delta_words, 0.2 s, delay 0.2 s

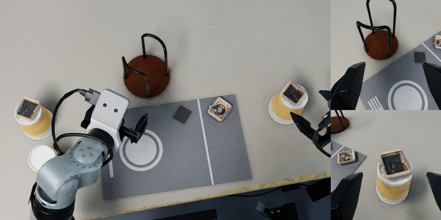R 278 825 279, -53 45 72, 81 1 59, 71. L -71 794 263, 35 57 74, 90 2 -44, 69. Camera 938, 0 95 31, 100 0 0

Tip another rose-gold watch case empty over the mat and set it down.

R right 0 tipaway 0 close 1 L left 110 up 9 near 8 tipaway 4 ccw 4 tipright 4 open 1
